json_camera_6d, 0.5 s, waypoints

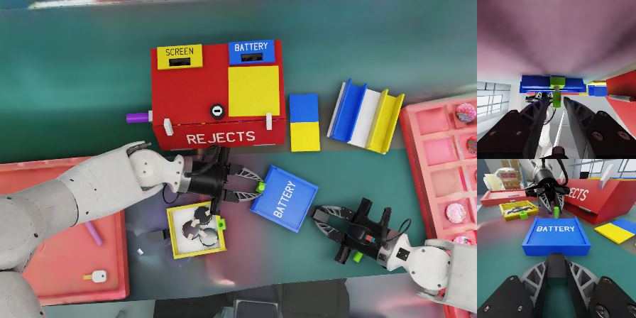R 183 128 839, -75 -32 57, 43 -90 6, 22. L 44 63 817, 94 15 29, 14 -99 8, 26. Camera 868, -5 -9 -99
{"right": {"position": [0.183, 0.128, 0.839], "rotation": [-0.496, -0.292, -0.818, 0.431, -0.900, 0.060], "gripper": 0.022}, "left": {"position": [0.044, 0.063, 0.817], "rotation": [-0.299, 0.037, 0.953, 0.136, -0.987, 0.081], "gripper": 0.026}}

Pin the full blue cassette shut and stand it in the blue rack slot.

{"right": {"position": [0.183, 0.128, 0.839], "rotation": [-0.497, -0.292, -0.817, 0.432, -0.900, 0.059], "gripper": 0.006}, "left": {"position": [0.024, 0.059, 0.794], "rotation": [-0.298, 0.033, 0.954, 0.133, -0.988, 0.076], "gripper": 0.027}}
